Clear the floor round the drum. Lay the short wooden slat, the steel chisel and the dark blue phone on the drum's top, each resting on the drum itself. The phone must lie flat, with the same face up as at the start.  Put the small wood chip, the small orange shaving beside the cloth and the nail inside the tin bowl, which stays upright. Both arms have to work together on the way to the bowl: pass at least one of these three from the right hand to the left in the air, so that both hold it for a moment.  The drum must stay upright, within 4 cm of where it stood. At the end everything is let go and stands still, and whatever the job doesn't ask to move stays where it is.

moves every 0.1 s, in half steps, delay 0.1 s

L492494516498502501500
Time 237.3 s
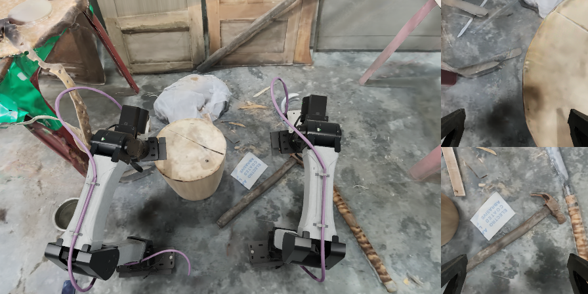C559 R549671355496588547600500509090 L435673351494589545600502508090

L486488531498502504500
L473484555496504505500
L466482565493506508500
L460488570492508509500
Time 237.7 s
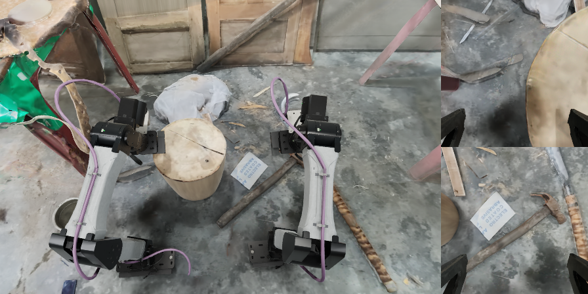C559 R549671355496588547600500509090 L433672358493589545600503508090

L461494569490510510500
L462504566488512511500
L462508566487512512500
L463516565487512512500
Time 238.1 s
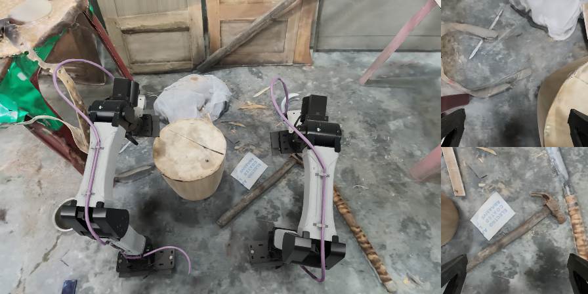C559 R549671355496588547600500509090 L427671372490590543600508506090

L463522565485510514500
R493512510499490498500 L468532561484510515490
R487524520497482500500 L469538563485510516490
R477544532495468496500 L473548558484508519488
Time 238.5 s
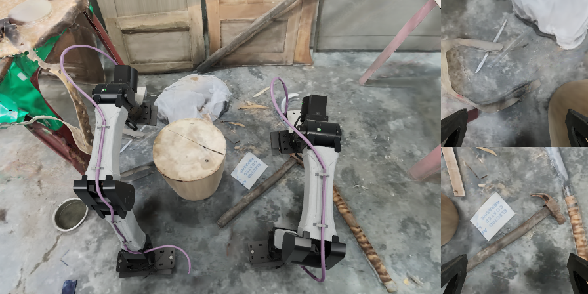C559 R549671356496588547599500510090 L423675387487591539599514499080

R467558542493456498500 L473554555483508520493
R457562549496448498500 L478558551484508522489
R455562553497444500500 L483562550484508522492
R454560552499444498493 L488568544483510520489
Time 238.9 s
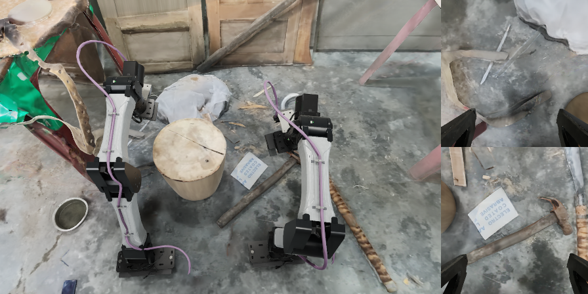C559 R545680361490591540596499527090 L421683396482592535598521495068

R454560552499442498493 L491572542484510519493
R451560549499442498486 L495578536483514518490
R451560549500442500490 L496580535485514516493
R452562546500442500485 L492580536487516512489
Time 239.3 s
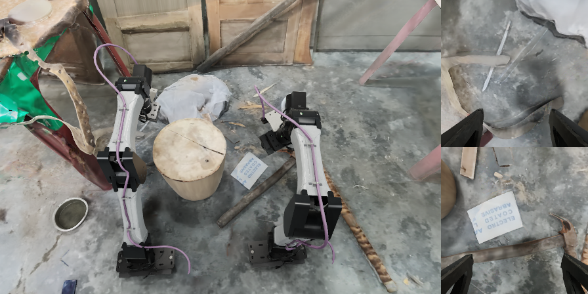C559 R540691370482592534586498551076 L420695403477593528596527488055

R452564543498442501490 L488582534487516510493
R451566541498444501485 L480582530486518505489
R451564541498444501490 L476588525484520502493
R449558543500444500485 L460592520482520496492
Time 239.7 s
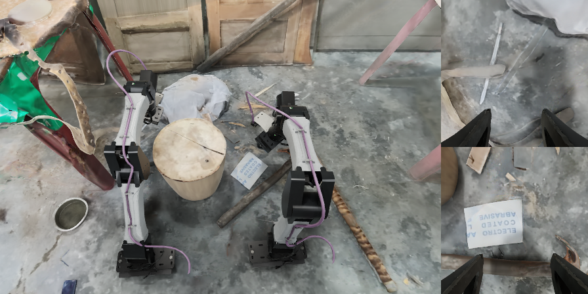C559 R535702377476594525570499572057 L420706408476594525593529479041

R451554544501442502490 L446592515481520492500
R452550546504444502485 L434582512482522486500
R452552543502444503490 L431570511484524482500
R453556540501444502494 L430554507489526478500
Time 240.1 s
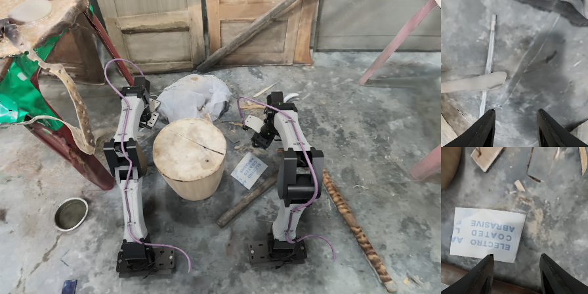C559 R529714384472595517549499587038 L411720411482596519592524469036

R450556540500444503500 L431548494489526476500
R452554533500448503500 L436544481491526474500
R456548525498452504500 L446540478492526476500
R464538515498460504500 L462536479493524478500
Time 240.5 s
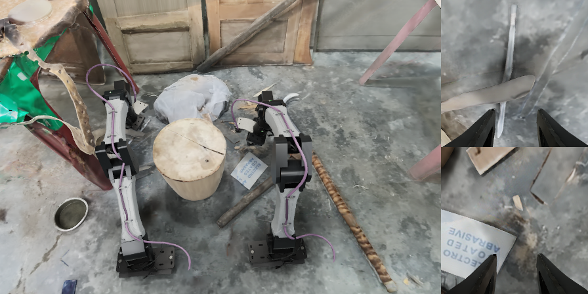C559 R524724392471595511526497597035 L398725412492598520591515461036

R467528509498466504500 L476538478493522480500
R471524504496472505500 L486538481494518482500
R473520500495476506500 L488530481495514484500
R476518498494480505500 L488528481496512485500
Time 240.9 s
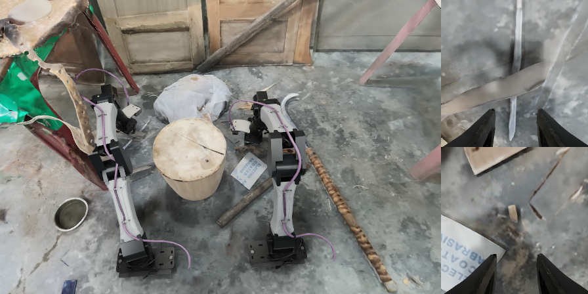C559 R521729396470595508511495599035 L392728410501598519588508453036

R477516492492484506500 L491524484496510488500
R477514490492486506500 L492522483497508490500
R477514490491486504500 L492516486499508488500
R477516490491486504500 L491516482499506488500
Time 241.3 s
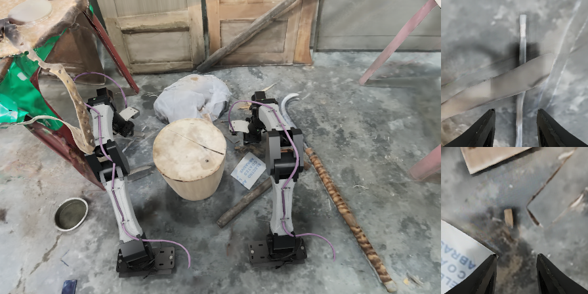C559 R520731397470595507505494600035 L390731409506598519586505450036

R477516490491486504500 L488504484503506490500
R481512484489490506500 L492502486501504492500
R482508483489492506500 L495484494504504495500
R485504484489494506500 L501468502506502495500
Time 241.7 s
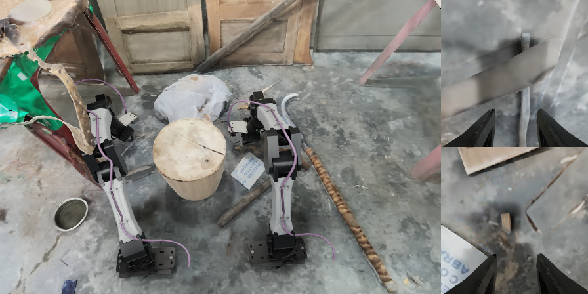C559 R519733399470595506501494600035 L388737406509598516586500448036

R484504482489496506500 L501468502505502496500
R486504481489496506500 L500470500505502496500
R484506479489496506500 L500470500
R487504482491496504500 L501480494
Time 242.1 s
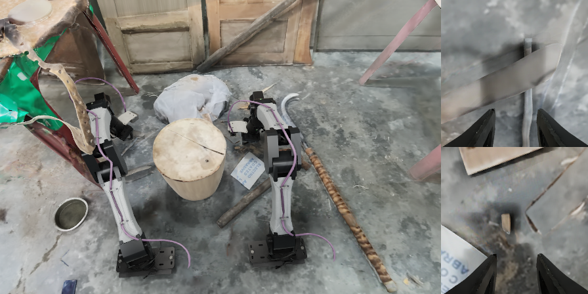C559 R519733398469595505500495600035 L388735408510598518585501447036

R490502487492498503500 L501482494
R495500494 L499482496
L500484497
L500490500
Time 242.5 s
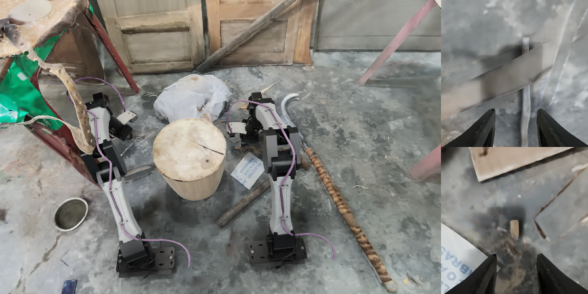C559 R517733396467595501498498600035 L388734407511598519585500447036

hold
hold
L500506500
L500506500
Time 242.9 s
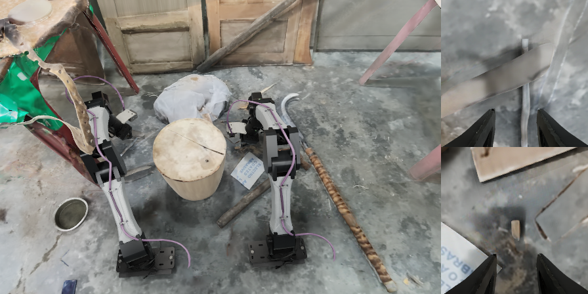C559 R517733396467594501498499600035 L388732407511597519585501447036

L500506500
L500506500
L500506500
L500506500
L500506500
L500506500
L500506500
L500506500
L500504500
L500504500
L494514485492500506500
L489522468484500509500
R493514500500504500500 L483532448475500514500
R486526498500508500500 L480530440472500516500
R485528496500508500500 L482518449476500515500
R483538490497506500500 L484512462481500514500
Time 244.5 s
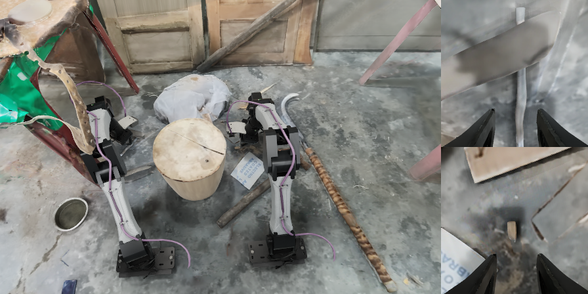C559 R516734397467594502500498600035 L387738401507599509585499448036

R484536495 L488514471485500514500
R486534495 L492516473488500511500
R490534493 L496522478490500507500
R491532492 L498512491498502507500
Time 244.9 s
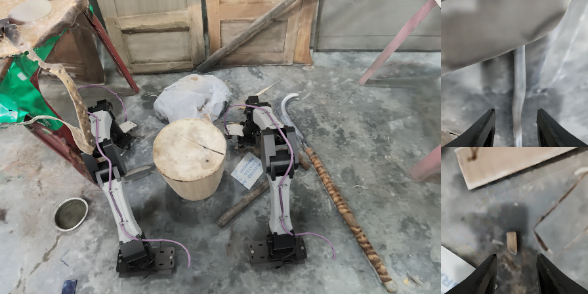C559 R514738397467594503502498600035 L385742397502600501585499448036

R491528492 L497504502502502506500
R491524492 L498500504502502506500
R492524489 L500498503
R492526489 L501504502
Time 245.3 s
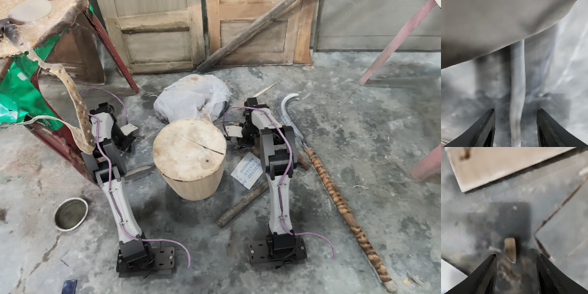C559 R513741397467594503502497600035 L384745396501600501585499448036

R492528489 L502508499
R493526488 L502506499
R496520488 L502506499
R496514488 L502506499
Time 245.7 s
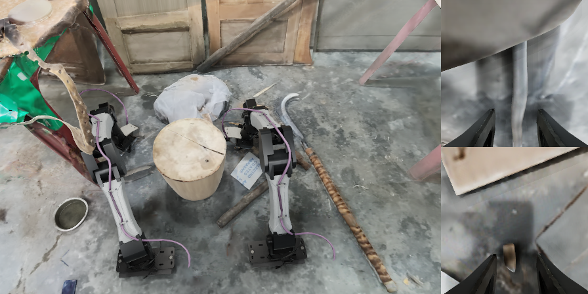C559 R513743397467594503502497600035 L384745396501600501585500448036

R497512490 L502506499
R498512487 L502506499
R498512487 L502506499
R499510488 L500506497
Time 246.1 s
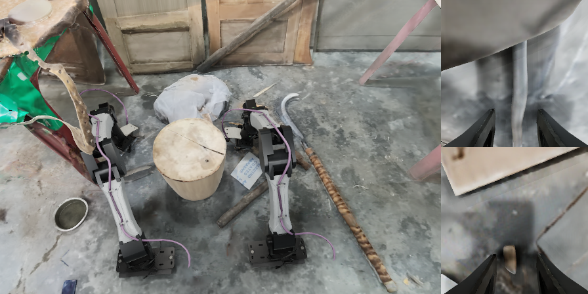C559 R512744397467594503502498600035 L384745396501600502585500448036

R498504494 L500506497
L500506497
L500506497
L500506497
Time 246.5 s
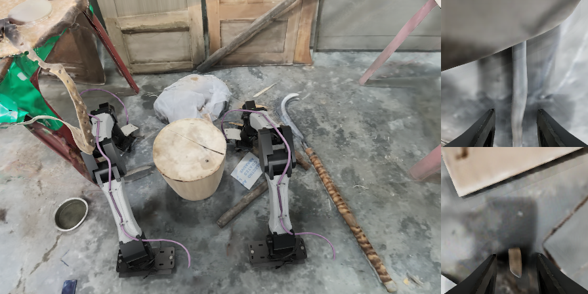C559 R512745396467594502503499600035 L384745396500600502585501447036

R500504497 L500506497
R500508497 L500506497
R500508497 L500506497
R500508497 L500506497
R500508497 L500506497
R500508497 L499506498
R502508499502500499465 L500506497499500498465
R500508497502500499465 L500506497499500498465
R502508503503500498487 L500506500500498500486
R502506503502500499492 L503504500499498498490
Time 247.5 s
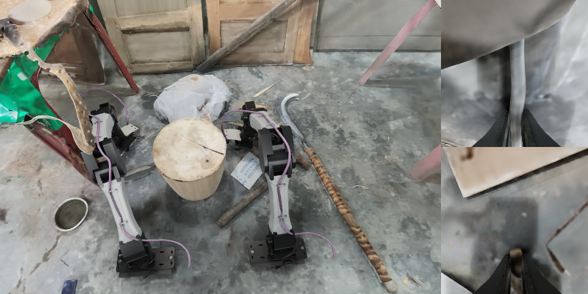C559 R512745395467594502503499600009 L385745396500600501585501447010

R502506503500500497492 L502504499499498498490
R502506503500500497492 L502504499499498498490
R502506503 L500504500
R502506503 L501504502
R502506503 L501504502
R502506503 L501504502
R501506502 L501504502
R502506503 L498504501
R502506503
R502506503 L498504501
R502506503 L501504502
R502506503
R502506503
R502506503
R502506503
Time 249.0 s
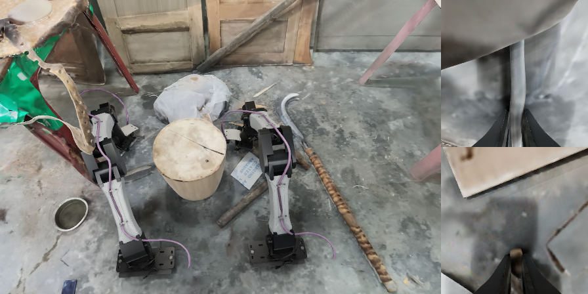C559 R512745395467594502503499600009 L385745396500600501585501447010

R502506503
R502506503
R502506503
R502506503
R508490501
R514474502
R521448502500508497492
R528422504502514499492
R528394497502524499492
R519368496504532499492
R518358497508536501492
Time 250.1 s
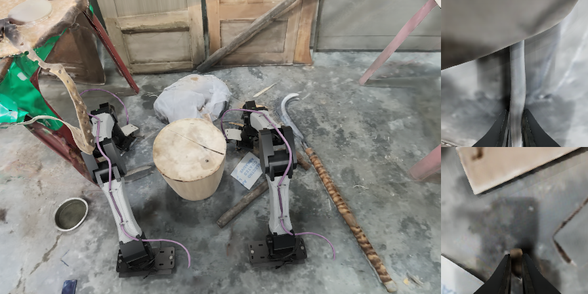C559 R513741393469595500508502600009 L385745396500600501585501448010

R510362490506538501492
R504374479501540502492
R501386472498538501492
R497384470501538502492
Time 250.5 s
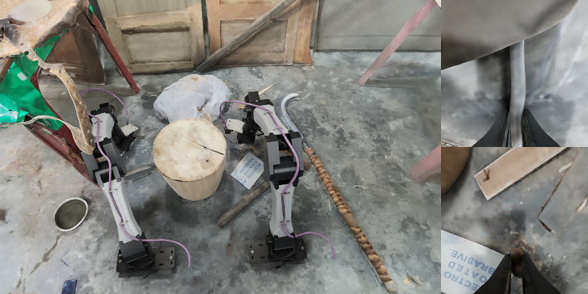C559 R514724392470595508525500597009 L385745396500600501585501448010

R492378469504536502492
R493378470504536502492
R497378470504536502492
R498376471505538504492
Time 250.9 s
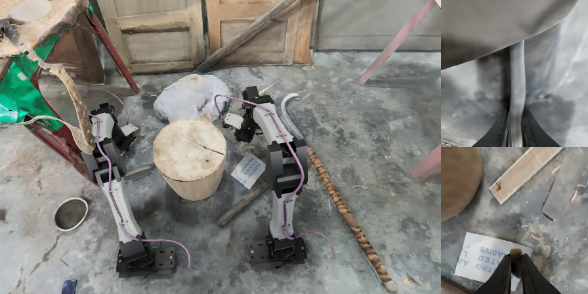C559 R512712387472595512540501592009 L385745396500600501585501448010

R500376473507538502492
R496374468508538504492
R494374465508538504492
R494380462507538502492
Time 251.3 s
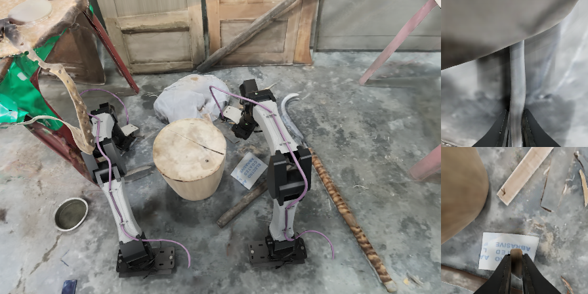C559 R511699383474595517555500584009 L385745396500600501585501448010

R491382457507540502492
R487386452508542504492
R486392448508542504492
R481398444508544504492
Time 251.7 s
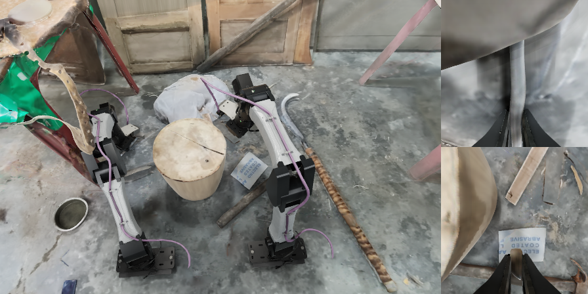C559 R507686377478595521568500573009 L385745396500600501585501448010

R477404445508546504492
R466420441508548504492 L500504497
R459430441506550505492
R460438443508550507492
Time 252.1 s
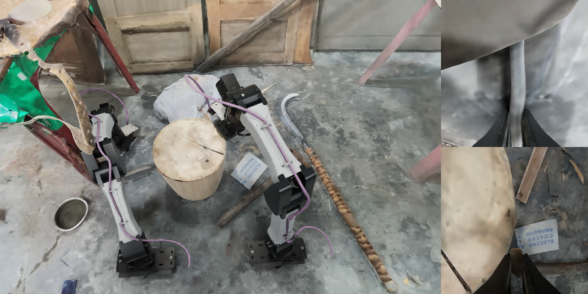C559 R499677369482595525579499561009 L385745396500600501585501448010

R459446448509550506492 L512500499
R459454451510550507492 L524498499
R458458454512548506492 L532494499
R458464457513548508492 L560490500
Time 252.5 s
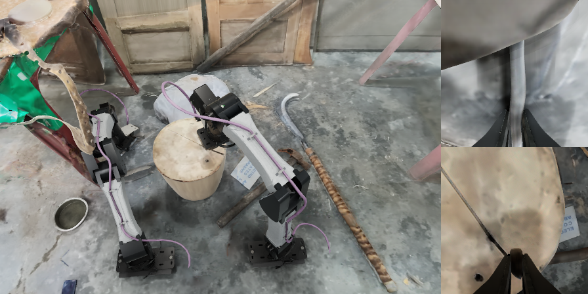C559 R487676359487596526589499546009 L385745396499600501585501448010

R457470459513550508492 L587486503497500502490
R459480465512550506492 L605482504
R470486477512550506492 L614466505496500501490
R500500500500500500492 L500500500500500500490
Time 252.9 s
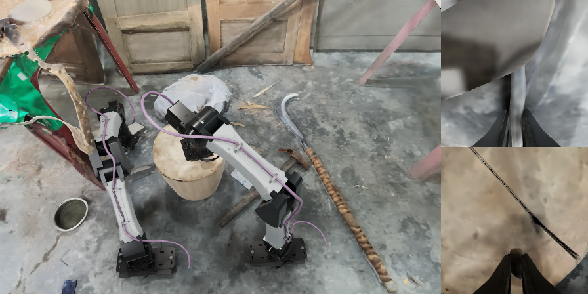C559 R476675349492595531596499528009 L390745398494600501586505449010

R500500500500500500492 L500500500
R505494504 L486500495
R498486501 L484498495
R500486503 L485498494
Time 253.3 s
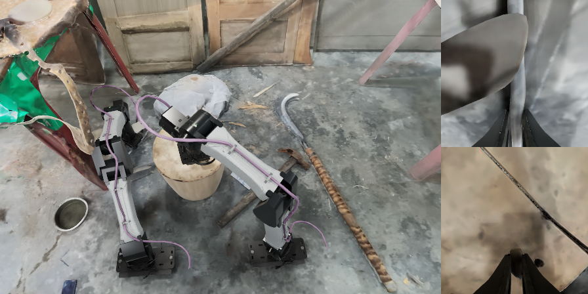C559 R476677348494595529596498528009 L394745400495600502586505449010

R501486504 L485498494
R501486504 L485498494
R501490504504510505492 L495498494
R498494504504520505492 L508496494
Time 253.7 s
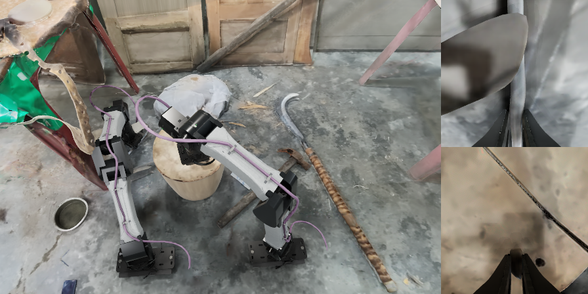C559 R476677348494595529596498528009 L394745400496600502586505448010

R497498502505528504492 L520496493
R495500504505532504492 L528496491
R498500504506530501492 L537496490
R502500506506528501492 L543496491
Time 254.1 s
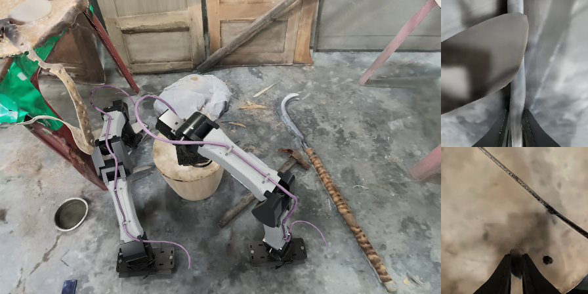C559 R475679347496595530599500515009 L394745400494600503586506449010

R506500508506520501492 L550496490
R508500507506514501492 L560496490
R508504507506508501492 L569482489496502495490
R508504507506506501492 L577468490495502494490
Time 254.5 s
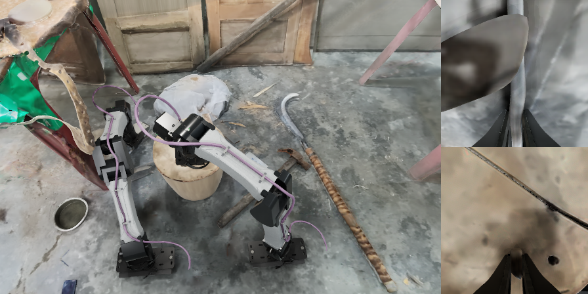C559 R474680347498595530600500508009 L394745400490599503586510450010

R506500508506504501492 L587446490494498495490
R506502508 L587422490494494499490
R506502508504502499516 L577400493498490504490
R506502508504502499516 L563388498503486510490
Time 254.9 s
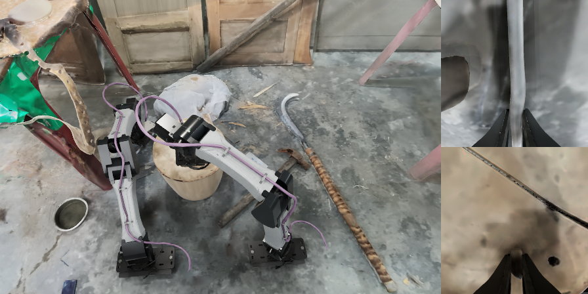C559 R474680347497595531600501507010 L405742400491600500586508450010

R508500507503502498513 L554382495506486511490
R515498506504502495500 L548380491508484511490
R516480505506504495500 L548376487511486512490
R515462506511504494500 L545370484514486509490
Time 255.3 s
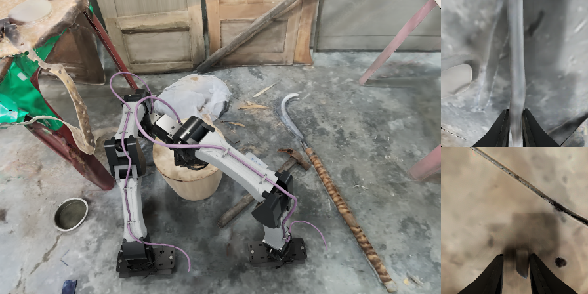C559 R473680347495595532600502508023 L413732402486599501588513455010

R532448506510500497500 L542358483519486508490
R548440504508496501500 L539342486525486506490
R546456501506496501500 L528360487524490505490
R565456497504496502500 L526358481524490502490
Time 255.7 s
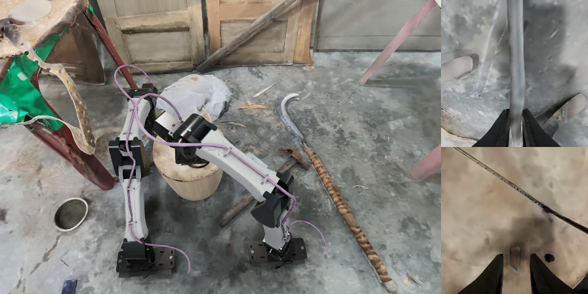C559 R476677348497594534600500508023 L419723401483598504590517460010

R581460492502494503500 L525360474524490499490
R596468486500492503500 L525354466525490496490
R600474483498492504500 L527344462528492494490
R594486482496490505500 L529342456528492491490
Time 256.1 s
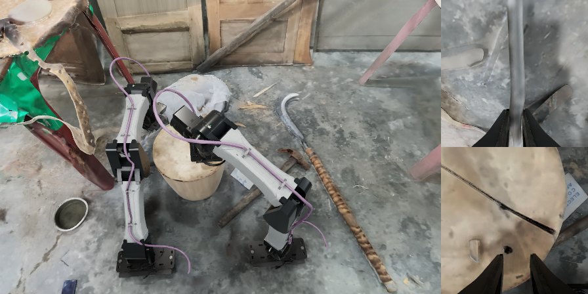C559 R488673347498594534600499508023 L420712400482598509592520465010

R587496483495488504500 L530348450528492487490
R579512489495488504494 L530358443526492485490
R570520493496486505494 L531366437524494485490
R559534499498486507494 L531374432522494483490
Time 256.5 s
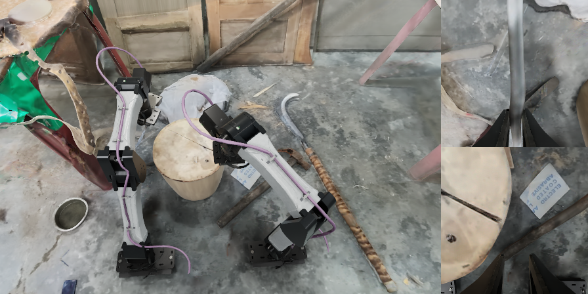C559 R504676345499596529600498508020 L422696396486597519594519471010

R548542504500484507500 L533376431523494480490
R536550511500484507500 L537382425523494480490
R526554515502486506500 L538384424524496479490
R522558519503486508495 L543388421524496479490
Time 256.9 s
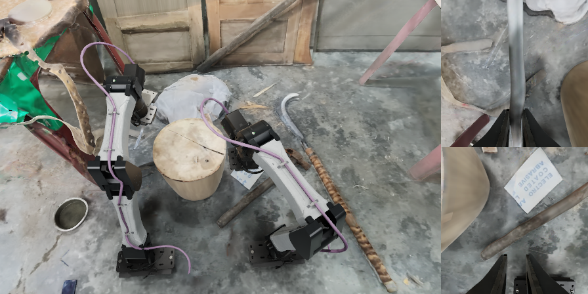C559 R514686344500597523599497511016 L425683388491596525596515476010

R520558520506488508495 L547390420524494479490
R521556522506488508500 L555398419524494479490
R521554524506488508500 L558404417523494478490
R522556526508490507500 L564416415519492476490
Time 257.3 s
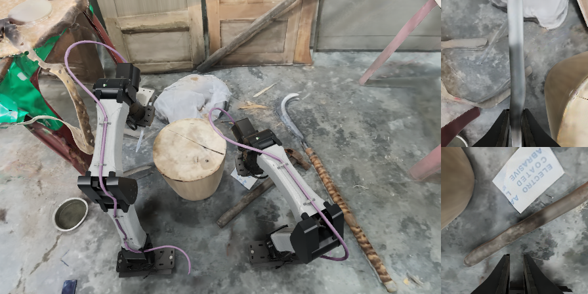C559 R520700345501598518599497513011 L430672379498595532598509480010

R524558525508490507500 L568420417518492474490
R524558525508490507500 L577434423515490474490
R525554526509488508500 L581444425511488472490
R520548527509488508500 L586460431505486474490
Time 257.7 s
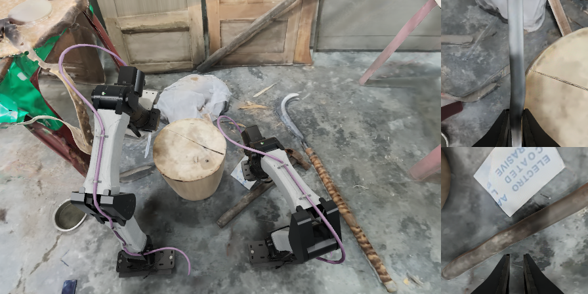C559 R526712346501599515599497515011 L439666370505593537599501484010

R516544525508488507500 L586468438502484473490
R509534526506490505500 L584482442496482475490
R507528522506492505500 L581490445494480475490
R502514519506494505500 L567502450486478475490
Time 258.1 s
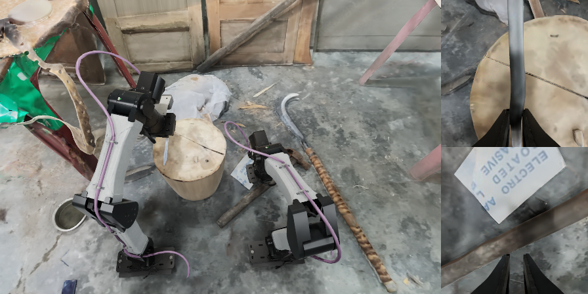C559 R530721347500599515598497517011 L453667364512594533599491490010

R498502514506494505500 L555512457482476476490
R495494514506496505500 L535502467488480481490
R494494509505496506500 L520512473488488487490
R495494506504496505500 L512516479488494491490
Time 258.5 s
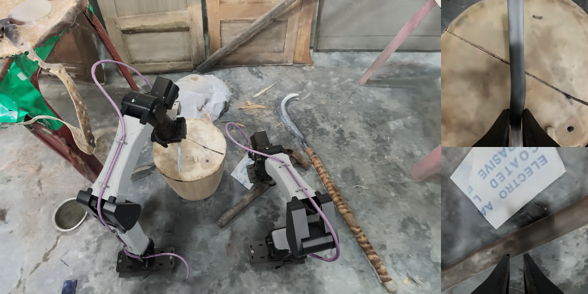C559 R531723348500599516598497519011 L461671361516595525599483501010

R496494505504498505500 L510518480488500491490
R498496504 L511512484492502493490
R498496504 L508506487497502492490
R498496501 L506500488500502493490
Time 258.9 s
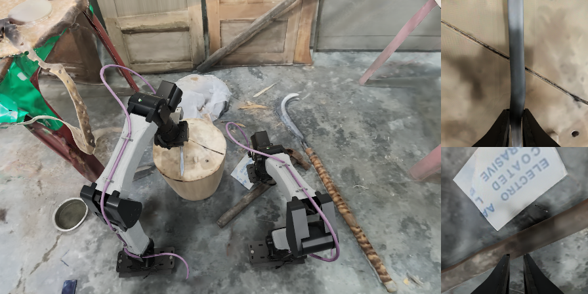C559 R530723349498599517598498519011 L462677359517597517598483503010

R498496501 L503498488500502493490
R500496500 L506502488
L505504486499504496490
L505506486498504497490
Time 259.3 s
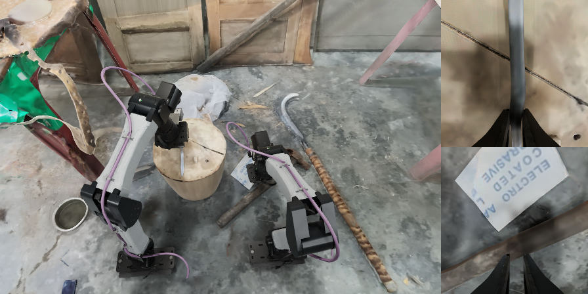C559 R530722349497598517598499520011 L462679359519597515598481505010

L505500486
L505498486
L502498486
L502498486
L504496485
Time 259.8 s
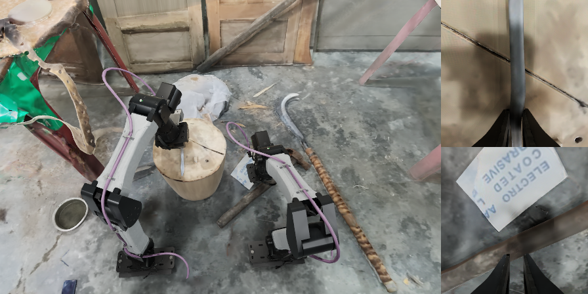C559 R530722349497598518598499520011 L462680359519597514598480505010

L504496485
L502494486
L502494486
L502494486
L502494486502504499515
L502494486502504499515
